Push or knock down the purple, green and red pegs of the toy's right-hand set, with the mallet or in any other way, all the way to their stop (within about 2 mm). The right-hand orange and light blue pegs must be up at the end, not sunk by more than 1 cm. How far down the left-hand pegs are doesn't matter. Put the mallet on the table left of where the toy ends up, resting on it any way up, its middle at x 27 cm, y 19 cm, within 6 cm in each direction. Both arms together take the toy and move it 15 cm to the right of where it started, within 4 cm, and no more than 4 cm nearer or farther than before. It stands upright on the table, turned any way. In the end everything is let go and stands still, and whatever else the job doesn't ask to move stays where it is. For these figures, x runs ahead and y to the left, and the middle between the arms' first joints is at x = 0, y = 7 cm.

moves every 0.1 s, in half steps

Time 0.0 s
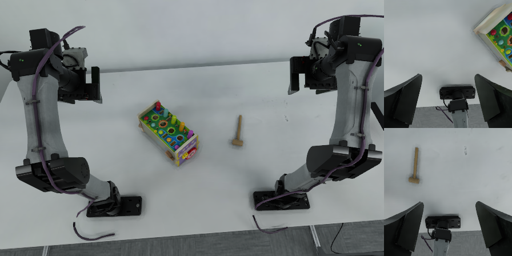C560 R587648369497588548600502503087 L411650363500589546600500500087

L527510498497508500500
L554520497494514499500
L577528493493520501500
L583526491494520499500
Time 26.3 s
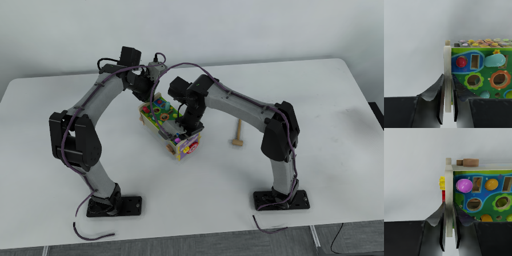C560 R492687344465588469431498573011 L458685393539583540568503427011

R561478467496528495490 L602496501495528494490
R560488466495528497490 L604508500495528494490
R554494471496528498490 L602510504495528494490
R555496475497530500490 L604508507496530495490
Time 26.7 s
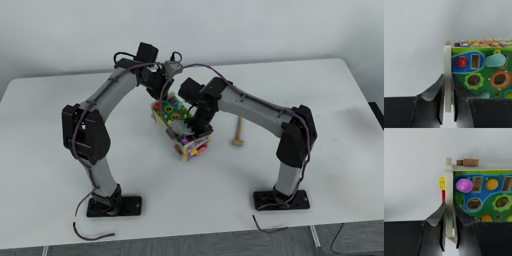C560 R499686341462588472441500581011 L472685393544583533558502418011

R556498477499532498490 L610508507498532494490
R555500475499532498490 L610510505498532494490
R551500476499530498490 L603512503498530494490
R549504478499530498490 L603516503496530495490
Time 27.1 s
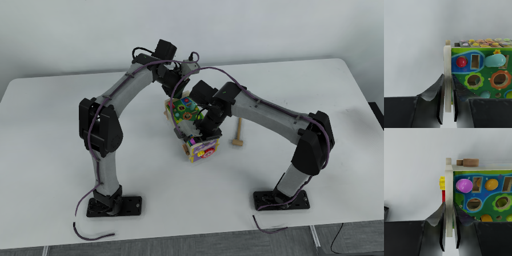C560 R506686339459589478453500588011 L487685395549583527545502411011

R550510479499530498490 L603520503496530495490
R542510481497526500490 L582520502496524495490
R536514483497522500490 L571526498496520495490
R532520482497520500490 L561532496495520497490
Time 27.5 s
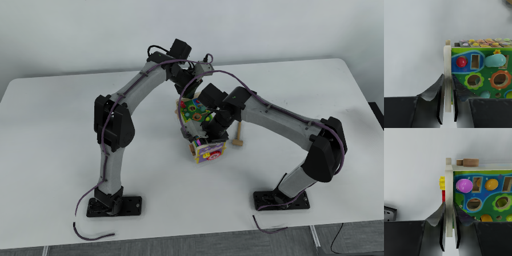C560 R512687337457589482463501593011 L498687395552583521535501406011

R524528485498516501490 L553538498497516497490
R523534486500514500490 L543544498496512495490
R517534489500508500490 L529546497496508495490
R515538490499508498490 L524548498498506494490
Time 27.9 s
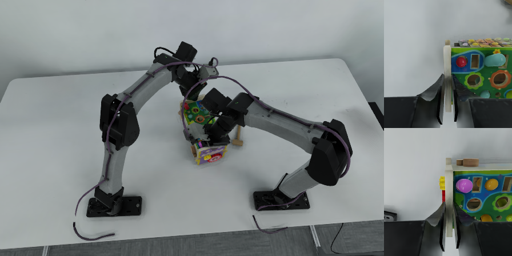C560 R513692337456588484467500594011 L502691395552584518531501405011

R515536490499506498490 L523550496498506494490
R515534490499506498490 L523546496498506494490
R514522491 L522532498498506494490
R512516490 L519530495496504495490
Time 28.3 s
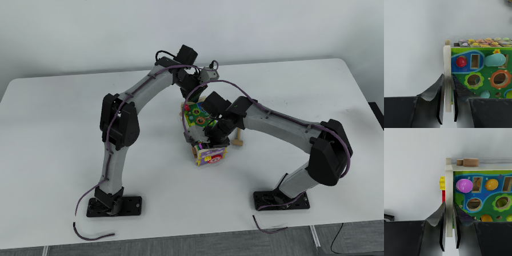C560 R513695337456589485467499595011 L503693396552583518530502405011

R511512488497506500520 L518530493496504495520
R513512487497504500520 L518530493496504495520
R513512487496506498517 L516530492493502495517
R511520491495506494500 L514528483486496496500
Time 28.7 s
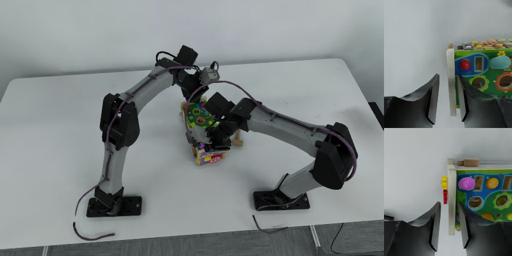C560 R514694336453587486467497594029 L503694397554582520527506404030

R509520495494506492500 L509526480485496497500
R506514498495506494500 L507524481485494497500
R503512500495504494500 L507520484485496497500
R503476500496504495500 L507480486487496497500
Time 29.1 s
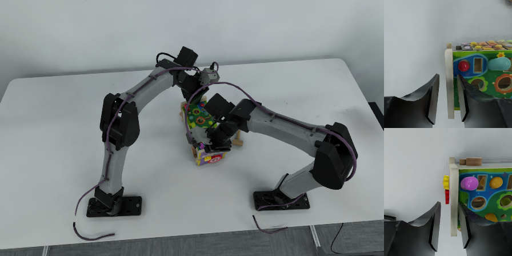C560 R514695336454588486468499595029 L504695397554582519529503404030

R503442500498502494500 L505444488489498499500
R501404502 L501410489493500501500
R504384499 L497386484
R515410493495510491500 L466412468491492505500
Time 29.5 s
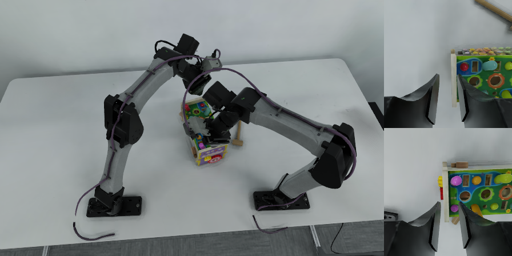C560 R511681338451586489469495595029 L506681400557579522530505405030

R524440488487520485500 L437452459485484507500
R533464493485528482500 L408482449481476511500
R535470505486534480500 L395462455488470507500
R537470516489536483500 L392428470501466504500
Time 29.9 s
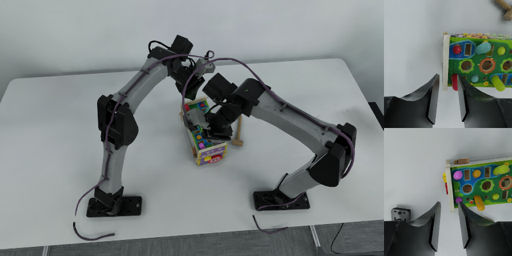C560 R513674337453587488479502598029 L497683393552584517538495408030

R538474523492538484500 L394412479508464504500
R541480531492542484500 L398418481509464505500
R543486530493540485500 L398434481507464505500
R545490535493540485500 L394444479504462507500
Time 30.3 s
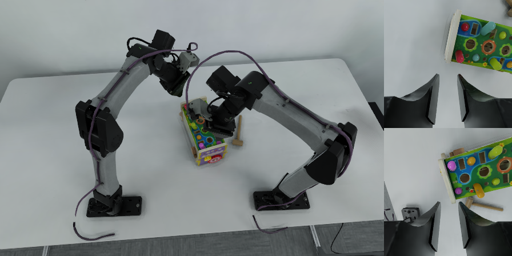C560 R516672340455589492498508600029 L484674391549583526553496415030

R549492540494540487500 L391444478504462507500
R547492544494540487500 L394442476505462509500
R547494544493540488500 L392442470503464510500
R547494544493540488500 L391444466502462509500
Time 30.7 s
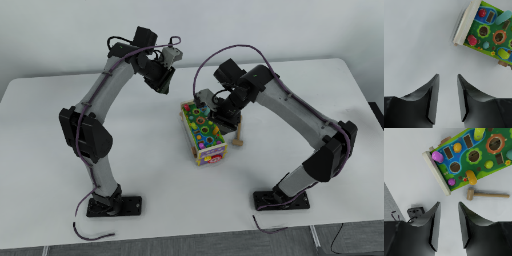C560 R522672347456590497517512598029 L470669390543583534566497425030

R549496543493538488500 L391448463500464510500
R549496543495538488514 L390452461499462508500
R549496543495538488514 L390450458498464510500
R549494543495538488509 L395452457498464510500
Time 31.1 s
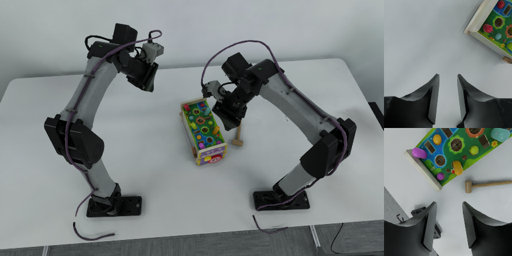C560 R527673353458591501535515592043 L456664389536584540578496438030

R550494544494538489500 L393452456498464510500
R550494544494538489500 L395450455500464510500
R550496542494538489500 L395446455500464510500
R549498540494538489500 L396442453500464510500
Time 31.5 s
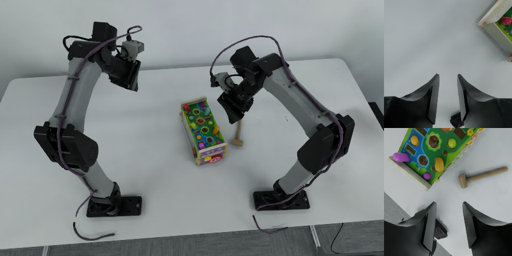C560 R532673360461592506552517584043 L442660386528585544588496452030

R549500540494538489500 L396442453500464510500
R548500539494538489500 L399440454502464509500
R550512542494544489500 L427448456503474510500
R550526544494548489500 L457456460503484510500
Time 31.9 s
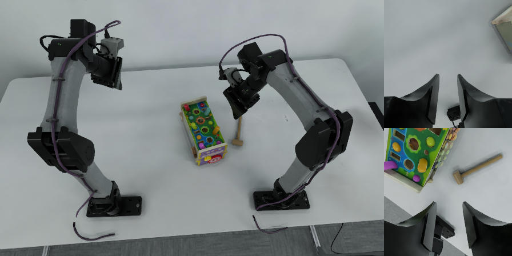C560 R538675365464593509567519572043 L430657384521586547594496466030

R544540541494554489500 L479464465502492509500
R538554536492556491500 L482466468504494507500
R529560528492558491500 L484466472505496509500
R524556529496560493500 L485468473505496509500
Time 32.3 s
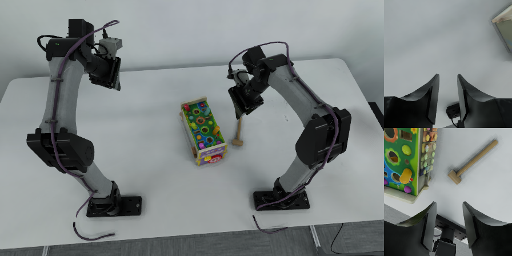C560 R542681368468594512582521554043 L429656383520586546594496467030

R521556529499560493500 L488470476505498506500
R521556529499562493500 L489478483504498505500
R521556529502562493500 L494492492
R519558529503564495500 L497504500
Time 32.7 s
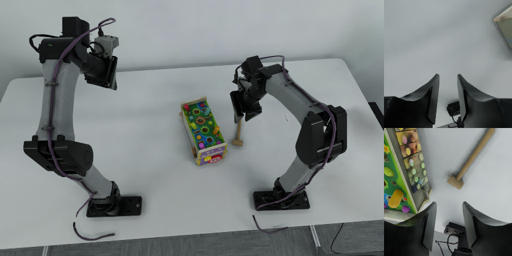C560 R543693369474596514594522526043 L428651380517585549595499468030

R519558526505560493500 L498508504
R517550527505554493500 L499506506
R516538528508548494500 L501506504
R515522527509534495500 L501506504
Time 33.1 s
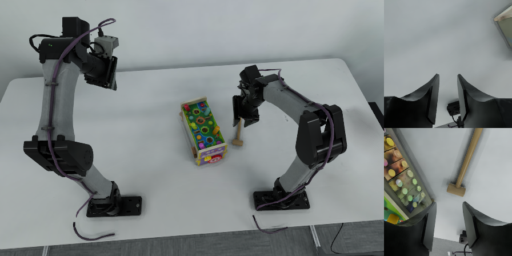C560 R543702370479596518598521503043 L428651379517586549595500468030

R515522521508530494500 L501506504
R515520518505526493500 L501506504
R517520517505524493500 L501506504
R516520516505520493500 L501506504
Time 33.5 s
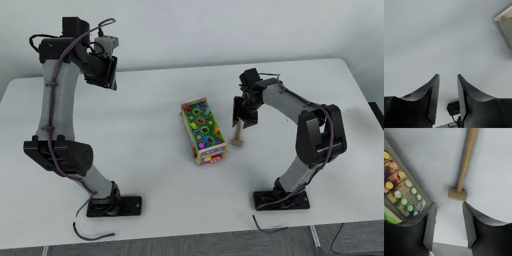C560 R543705371481596521597521492043 L428651379517586549595500468030

R516520513504520492500 L500506503
R517522512504518492500 L500506503
R517522512501518492500 L500506503
R517518512501516492500 L498506504
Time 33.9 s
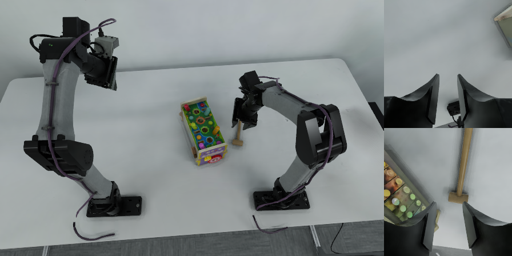C560 R543707371482596522597521486043 L428651380517586549595500468030

R517512512501512492500 L500504503
R518510509501508492500
R518510506501506492500
R518510506501504492500
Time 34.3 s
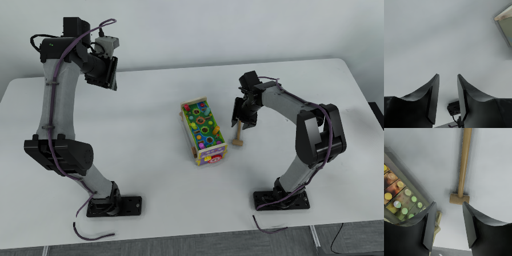C560 R543708371482596523596522483043 L428652380517586548595500468030

R518510506501504492500
R515508506501502492500
R511506504501502494500
R508502504
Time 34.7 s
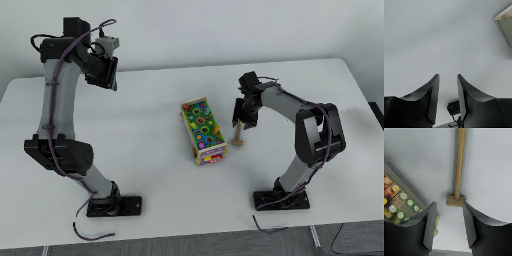C560 R544709372486596523597518482043 L428652380517586548595499468030

R504500502
hold
hold
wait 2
R500514500
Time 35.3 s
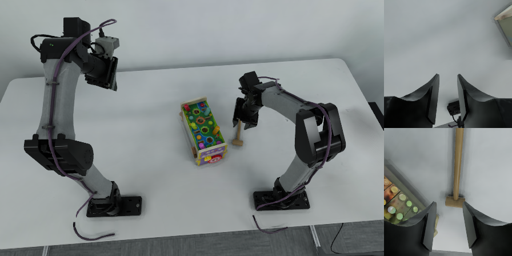C560 R545709372487596524597518482043 L428652380517586548595499468030

R503526500
R504548502
R505560503
R502558509
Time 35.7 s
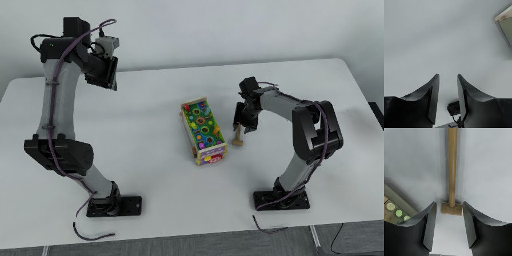C560 R546717371488597521597516480043 L428652380517586548595500468030

R499552511504496502500
R496538514507494502500
R495530512507494502500
R495516509505496503500
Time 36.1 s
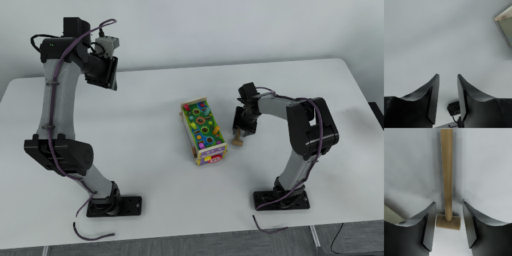C560 R547723371488597522597517480043 L428652380517586548595500468030

R495506509504496502500
R495506509504496502460
R495506509504496502460
R497506505504496502474
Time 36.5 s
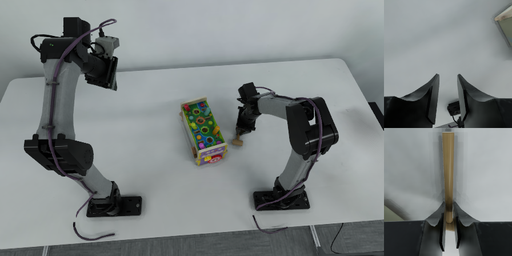C560 R547724372487597523597517480011 L428652380517586548595500468030

R497504503501496502489
R497504503501496502490
R497504503501496502489
R497462503
R497418503
R497378503
R495342504
